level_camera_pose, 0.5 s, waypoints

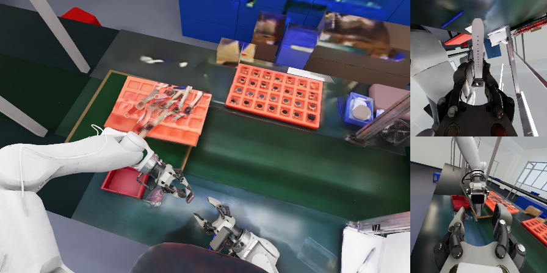R -10 770 112, -77 -17 62, 64 -29 72, 63. L -65 810 172, 76 43 -48, 62 -29 73, 16. Camera 1010, 0 90 43, 100 0 0
R498693278423483562564471572063 L484702293576543452562471573016

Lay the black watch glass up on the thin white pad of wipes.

R496692279422481559562471573062 L484701292578541452561470573000
